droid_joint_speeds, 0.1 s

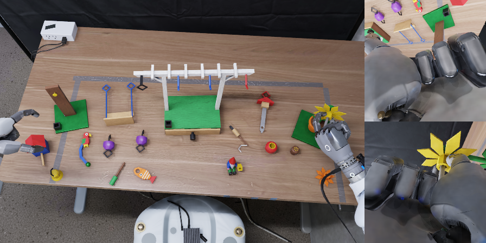R joints -78 -49 5 -80 -117 -23 -49, 535 -444 164, 95 -29 -13, -32 -79 -52, 20, tips -44 -152 233, -42 -180 234, -20 -146 137, 1 -146 132, 19 -154 122. L joints 118 51 -64 -114 -6 -12 -38, 370 471 279, 16 -51 -85, 93 37 -5, 96, tips -48 118 233, -51 231 232, -8 146 136, 12 148 131, 31 153 121. Camera 26 25 1133, 43 2 -90, 5 -100 0

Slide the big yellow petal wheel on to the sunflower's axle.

[0.01, -0.01, 0.01, 0.00, 0.01, 0.01, -0.01, 1.00, 0.000, 0.000, 0.000, 0.000, 0.000, 0.000, 0.000, 0.000, 0.000, 0.000, 0.000, 0.000, 0.000, 0.000, 0.000, 0.00, 0.00, 0.00, 0.00, 0.00, 0.00, 0.00, 0.00, 0.000, 0.000, 0.000, 0.000, 0.000, 0.000, 0.000, 0.000, 0.000, 0.000, 0.000, 0.000, 0.000, 0.000, 0.000]
